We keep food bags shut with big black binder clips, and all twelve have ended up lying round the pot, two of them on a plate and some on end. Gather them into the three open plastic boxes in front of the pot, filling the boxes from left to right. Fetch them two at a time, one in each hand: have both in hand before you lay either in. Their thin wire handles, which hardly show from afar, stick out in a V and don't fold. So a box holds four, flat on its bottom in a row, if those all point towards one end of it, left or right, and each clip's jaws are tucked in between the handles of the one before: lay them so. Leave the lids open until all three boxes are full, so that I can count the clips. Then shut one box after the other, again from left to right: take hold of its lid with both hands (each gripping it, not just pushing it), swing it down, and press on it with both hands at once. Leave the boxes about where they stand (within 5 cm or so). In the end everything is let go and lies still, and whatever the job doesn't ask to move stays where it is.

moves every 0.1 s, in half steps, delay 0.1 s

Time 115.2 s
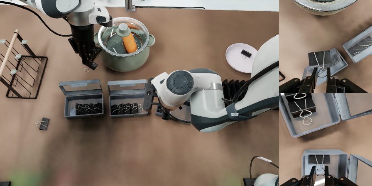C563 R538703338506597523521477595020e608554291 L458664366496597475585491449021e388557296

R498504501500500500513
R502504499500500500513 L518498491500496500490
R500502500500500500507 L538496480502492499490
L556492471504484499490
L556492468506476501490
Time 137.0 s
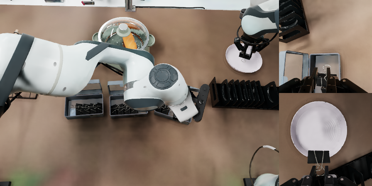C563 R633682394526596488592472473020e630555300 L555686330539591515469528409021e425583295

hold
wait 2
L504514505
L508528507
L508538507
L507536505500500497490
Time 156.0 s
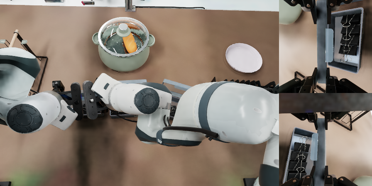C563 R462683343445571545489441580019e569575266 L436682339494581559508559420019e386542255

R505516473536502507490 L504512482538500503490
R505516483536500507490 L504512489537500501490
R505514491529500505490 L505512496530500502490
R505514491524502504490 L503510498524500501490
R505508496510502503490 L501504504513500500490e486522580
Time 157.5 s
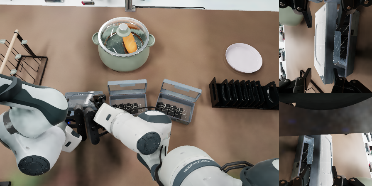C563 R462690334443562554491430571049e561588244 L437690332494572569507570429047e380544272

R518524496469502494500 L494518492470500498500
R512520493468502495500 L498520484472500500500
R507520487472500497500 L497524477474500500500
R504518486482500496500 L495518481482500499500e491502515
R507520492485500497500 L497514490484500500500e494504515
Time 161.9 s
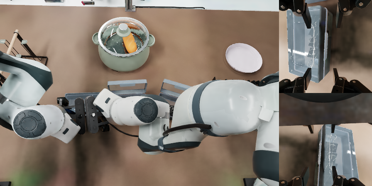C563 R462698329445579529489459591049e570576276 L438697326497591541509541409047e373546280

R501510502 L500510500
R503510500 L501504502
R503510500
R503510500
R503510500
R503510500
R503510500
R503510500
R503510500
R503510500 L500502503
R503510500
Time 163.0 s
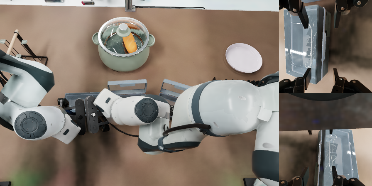C563 R462698329445578529489459591049e570576276 L438699326497591541509541409047e372547283

R503510500
R503510500 L502502499
R503510500
R503510500
R503510500
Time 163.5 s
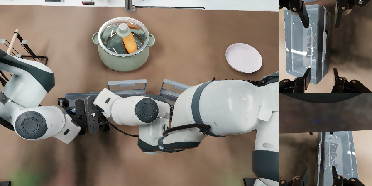C563 R462698329445578529489459591049e570576276 L438699326496591541509542410047e372547284

R503510500
R503510500
R503510500
R503510500
R503510500
R503510500
R503510500 L502504499
R503510500 L502504499
R503510500 L502504499
R503510500 L502504499
R503510500 L500504497
R503510500 L500504497
R503510500 L500504497
R503510500 L500504497
R503510500 L500504497
R503510500 L500504497
R503510500 L500504497
R503510500 L500504497
R507490499 L499484498
R510468500 L496462498
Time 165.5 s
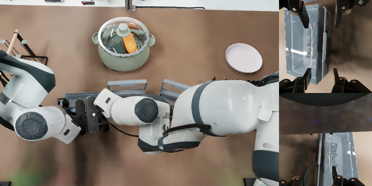C563 R462698329445578529489459591049e571575276 L438699326497591541510542410047e374547281

R527440502 L492436503
R538426503 L495424504501502502500e577482281
R551442506493500495500 L526422517497502492500e501492385
R551460510491502492500 L544426539490502485500e464492464
R552466520491500492500 L554442546489502483500e469494512
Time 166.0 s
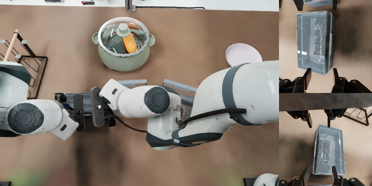C563 R472684331448581527489462592049e583563278 L441684329500592539510539408047e386542253

R552468518489500493500 L550470534489504489500
R554472513489500493500 L548486526488504491500
R553470519491502492500 L549480533487502490500
R554474516491502492500 L549478533488502491500
R553474519488500491500 L552480530488502491500
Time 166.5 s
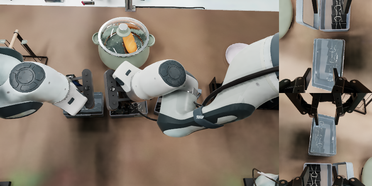C563 R484677336453586521488470595049e598556286 L453678337509595530511529405047e382542259

R555480528489500493500 L549482533490502490500
R552484530491502492500 L550482532490504490500
R549486527491502492500 L550482532489504489500
R549486530491502492500 L550482532489502489500
R550488534489502493500 L538486526490502490500
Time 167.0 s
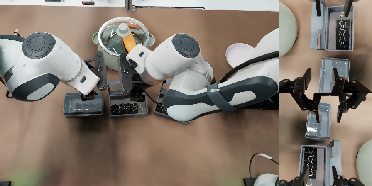C563 R499672345461591514489480597049e610552289 L468672346520596520511518402047e383544270

R545492531491500492500 L526490517490504490500
R525492516493500495500 L512494509493502495500
R516492510493502495500 L512496509492502493500
R517496509492502493500 L517494509491502492500
R522494518491502492500 L521492514489504489500
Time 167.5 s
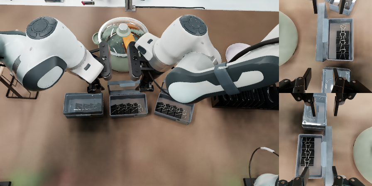C563 R507671351466594508489488599049e614551290 L473671349527595512510510401047e383545275

R521494517491502492500 L520492512490502490500
R515498509492500493500 L521490511493502491500
R513498510493500495500 L516492510495502494500
R510498510493502495500 L512496509
R510496510496502495500 L507498505
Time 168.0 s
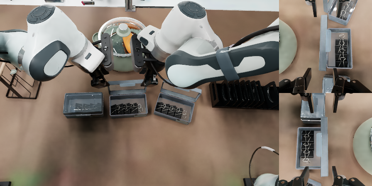C563 R512670354472596502490495599049e615552291 L478669352533594506509503401047e383547280

R510496510
R512498509498500497500
R513500507
R505498506
hold
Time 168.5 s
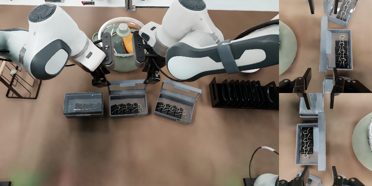C563 R514669356474597500490497600049e615553293 L478669352534594506509503400047e383548282

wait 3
R496512501502500496500 L507516502499502493500
R491526502501500492500 L515530506500502487500
R491522502499502493500 L514528504500502490500
R494518505501502494500 L511522501502502493500
R499518506502500493500 L514514502502502493500
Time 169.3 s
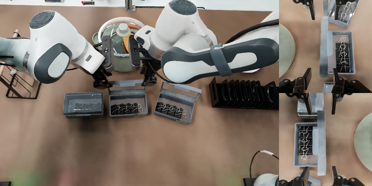C563 R512674356478598500491498600049e613555295 L480674353539592505508502400047e382550286

R494522499501500492500 L513522500501500492500
R494520502 L508520504
R499512506 L507510502
R498514501 L507510499
R498510501 L506510501
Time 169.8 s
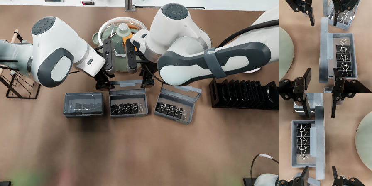C563 R512679356482598501490498600049e611557298 L482678353542590506508503400047e383552290

R498510501 L504506502
R500512503
R497512502
R497506502502500499460 L500502500501500502460
R500498503502500499460 L498502501501500502460
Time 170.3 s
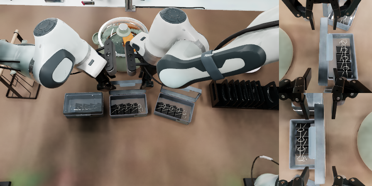C563 R511681356482598501490497599047e610558299 L483679353542591506508503400044e383552291

R502498499500502497460 L500500500500500500460
R503500500500502497463 L500498500500500500465
R501498502502500499472 L500500500500500500475
R501498502500500500481 L502500499500500500480
R501498502500500500481 L502500499500500500480
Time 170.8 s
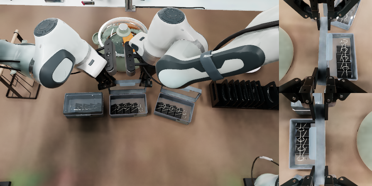C563 R511681356483598501491497600019e609558298 L483679354542591506508503400019e384552290

R500498500500500500481 L502500499500500500481
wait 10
R501500494508500501490 L499500493508500501490
R500500487517500502490 L500500487517500502490
R501502476531500504490 L501502476528500503490
R503504472537500504490 L502502473535500503490
R503506472537502504490 L500508480528498503490
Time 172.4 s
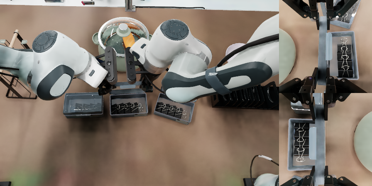C563 R511681353481597516490482598019e609555293 L483679350540589519507518402019e387550285

R503506485521502501490 L502504486521498501490
R502506486521500501490 L498508494517500502490
R501504492514498502490 L498506497516500500490
R501504492507500502490 L499502493513500500490
R501506489514500502490 L501504492521498501490
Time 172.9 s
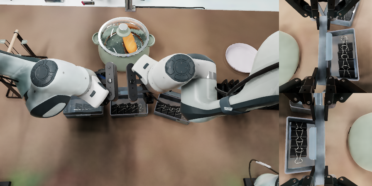C563 R512681349479592534491464593019e606552284 L484679346539585534507534406019e398550273

R502510480530500502490 L500508484532500502490
R504514469538500503490 L502510473542500502490e606538389
R502514470537500504490 L499510476549498504490e615554374
R500516474537498504490 L498512478552498505490e617572367
R500516474537498504490 L497512480549498504490e605588369
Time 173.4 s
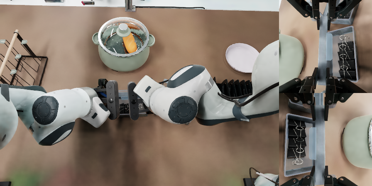C563 R512683344478579557492440580019e602551279 L484682341538575554506557418019e415556255

R503518478537500504490 L500514484541500503490
R505520481537502504490 L500516490535500503490
R503518485530500502490 L499514493530498502490
R503516485522498503490 L498512491524498501490
R504510492511500501490 L498504501511498501490
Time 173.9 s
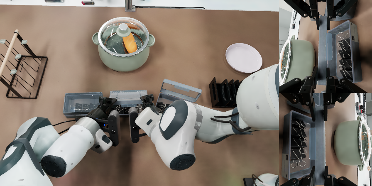C563 R512687339476558578495419558019e595553275 L484686335537553576504581442019e433581224

R504504499 L499500508
R502502503499500498530 L499496511500498500529
R503502500499498498529 L499498508500500500529
R504500499499498498529 L501496507500500500529
R504496502500498500522 L498494507500500500520e499506488
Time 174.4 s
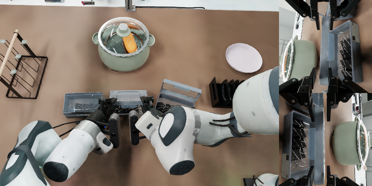C563 R512687339475555580495417556031e594554275 L484685336536551578504583444032e434584220

R505510493488500497513 L500506497487500500511e493476513
R506526485473500495500 L503520488474500500500
R504526486468498495500 L501520489468500498500
R505520491471498495500 L496516495469500496500
R508520491471500495500 L492520493470502498500
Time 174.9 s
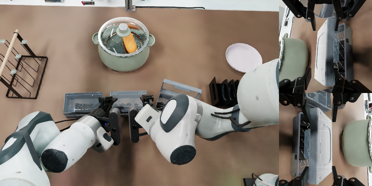C563 R512691337476571567494430572049e596553277 L485688334537565567506570429048e430573231

R507522489471500495500 L494520489470502498500
R506526482471498495500 L499520483470502498500
R506530475473498495500 L502520480473502498500
R504522479482500496500 L504518482482500499500
R503516485485500497500 L503518490484500500500
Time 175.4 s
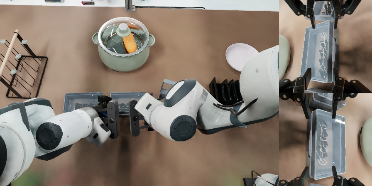C563 R513695333478584549492448585049e598554281 L484693330538577550507552415048e423561249

R504516486483500498500 L504518489483500498500
R506518488482498496500 L503514495483500498500
R508516491488498497500 L499508498487500500500
R505512493493500498500 L502510496
R505514493 L503508498
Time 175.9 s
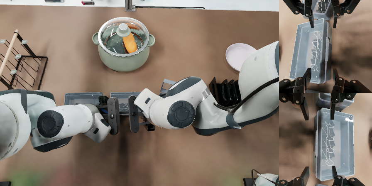C563 R513697331479590539492459591049e598555284 L485696328539583540507541409048e419558259

R503514495 L501510502
R503514498 L501508502
R503512498 L500508503
R503512498 L500506503
R505512496 L500506503
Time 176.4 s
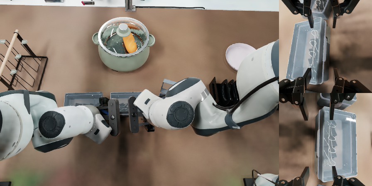C563 R513699331479590538492459591049e598555284 L485698327539583540507540409048e420559259

R505514496 L501506502
R505514496 L501506502
R505514496 L501506502
R505514496 L498506501
R505514496 L498506501
R505514496 L498506501
R505514496 L498506501
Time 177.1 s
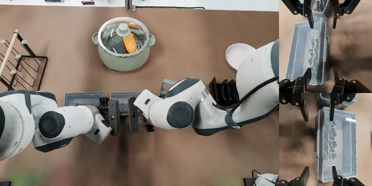C563 R513699331479590539492459591049e599555284 L485698327539583540507541409048e419559260

R505514496 L498504501
R505514496 L498504501
R510492497 L496482501
R515468496 L493458501
R533442497 L497430505496496498500
R549434497499500498500 L501424507492490496500
R560452501493506498500 L514450514488480494500
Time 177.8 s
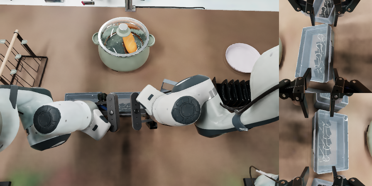C563 R518688331479590539493459591049e605550279 L485686329539583539512537408048e412553259

R559466504489508499500 L524476514483472491500
R562476507486508498500 L532490518481470489500
R563476506486508498500 L529488520480470490500
R563476506486508498500 L526486517481470492500
R562476504486510498500 L530488512481470492500
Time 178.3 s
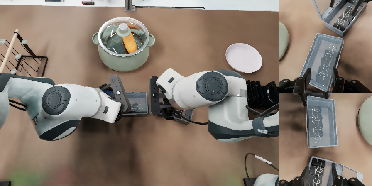C563 R531680335482593532501468595049e617544270 L491682333537586535538521410048e407550262

R563478509488510497500 L530490512480468490500
R563478509488510497500 L529492518481468492500
R563482512488510497500 L530490519481470492500
R564484513488508497500 L532492515481470492500
R562490514488508497500 L529492518483468491500
